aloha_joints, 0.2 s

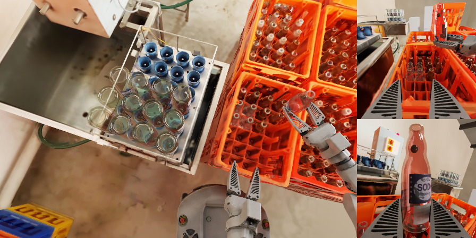R joints -42 -12 3 -65 -2 24 38, 697 -147 923, 83 56 -5, 55 -79 25, 64. L joints 92 -6 22 -141 23 38 -7, 454 42 909, 86 -22 -45, -25 -97 0, 68. Base. Camera 442 270 1639, 24 2 -97, 5 -100 -1
[1.610, -0.107, 0.379, -2.467, 0.394, 0.668, -0.130, 0.56, -0.734, -0.206, 0.055, -1.131, -0.033, 0.412, 0.664, 0.53, 0.000, 0.000, 0.000]

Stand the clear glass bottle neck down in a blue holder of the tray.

[1.610, -0.107, 0.379, -2.467, 0.394, 0.668, -0.130, 0.58, -0.725, -0.209, 0.047, -1.120, -0.039, 0.425, 0.664, 0.20, 0.000, 0.000, 0.000]
